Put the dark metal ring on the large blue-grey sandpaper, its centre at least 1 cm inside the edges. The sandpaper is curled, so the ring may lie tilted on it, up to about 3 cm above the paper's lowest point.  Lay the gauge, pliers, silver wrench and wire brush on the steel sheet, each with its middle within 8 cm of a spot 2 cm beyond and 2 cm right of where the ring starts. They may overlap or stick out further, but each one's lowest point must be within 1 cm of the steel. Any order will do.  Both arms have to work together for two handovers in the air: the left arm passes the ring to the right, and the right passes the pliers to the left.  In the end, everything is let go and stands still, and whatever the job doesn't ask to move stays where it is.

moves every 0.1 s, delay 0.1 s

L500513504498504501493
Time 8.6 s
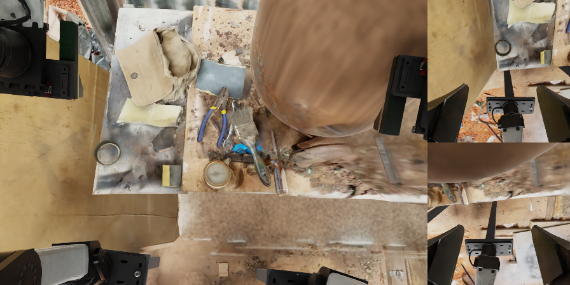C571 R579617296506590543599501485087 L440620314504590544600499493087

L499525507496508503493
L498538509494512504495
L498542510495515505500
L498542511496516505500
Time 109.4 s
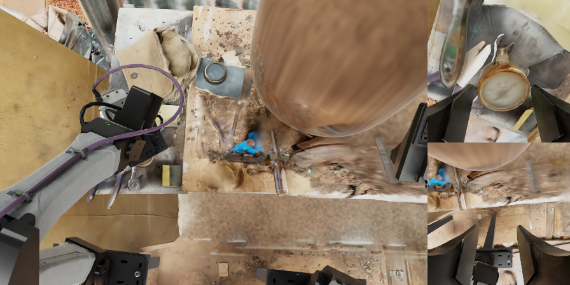C571 R579618286508579560599501485049 L460689307480591536586500550073

L501451502
L498440504
L494438502
L490439499497501501500
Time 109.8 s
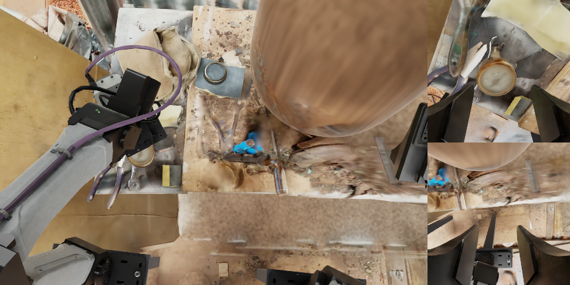C571 R579618286508579560599501485049 L461674312481590540586496551073

L488440497495502501500
L491458492495502501500
L495477488495503501500
L498494484493503501500
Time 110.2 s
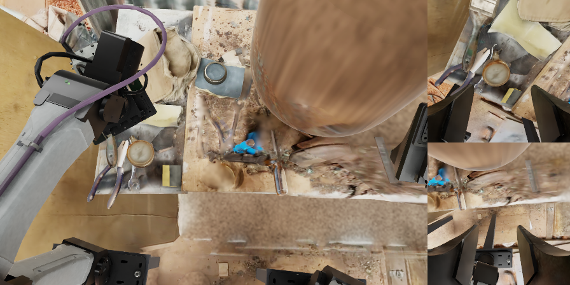C571 R579618286508579560599501485049 L458660315479589540585496552073

L500496487495503500500
L501495491497503499500
L502494494498503499500
L503494496499503499500
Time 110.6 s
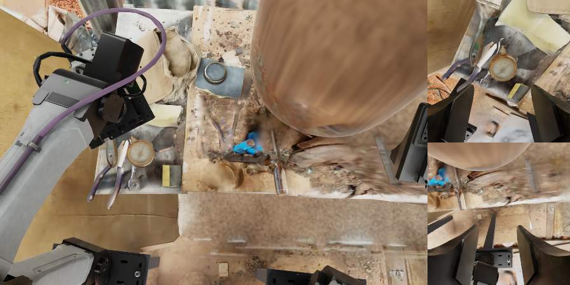C571 R579618286508579560599501485049 L457660312478591536586500552073

L503494498
L502495500
L501497500
L501498501
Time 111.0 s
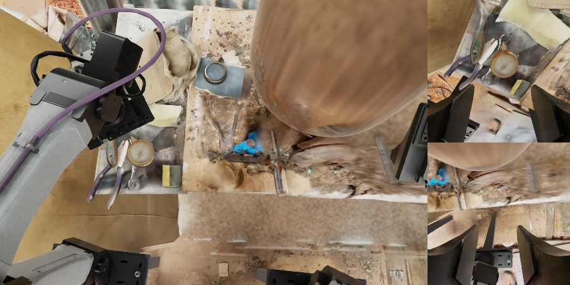C571 R579618286508579560599501485049 L457659311480591536587500550073

hold
hold
hold
hold
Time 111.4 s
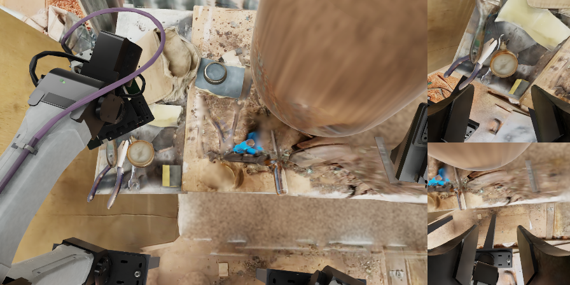C571 R579618286508579560599501485049 L457659311480591536587499550073

hold
hold
hold
hold
